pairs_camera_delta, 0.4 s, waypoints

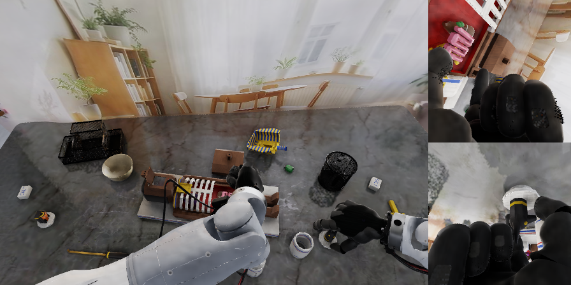R 304 254 682, -42 75 51, 44 66 -61, 36, tips -20 -127 217, -5 -166 202, -6 -114 116, 1 -118 100, 4 -112 83. L 54 135 699, -30 50 81, 26 -78 58, 43, tips -25 142 199, -13 188 192, -14 134 98, -5 130 90, 3 129 80. Camera 711, -2 -66 -75

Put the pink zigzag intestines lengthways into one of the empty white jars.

R: position x=+0 y=-1 z=+0 grip=+3 thumb thumb_x=+0 thumb_y=+0 thumb_z=+0 index index_x=+0 index_y=+0 index_z=+0 middle middle_x=+0 middle_y=+0 middle_z=+0 little little_x=+0 little_y=+0 little_z=+0 | L: position x=+0 y=+12 z=+13 grip=-1 thumb thumb_x=+0 thumb_y=-1 thumb_z=+0 index index_x=+0 index_y=+0 index_z=+0
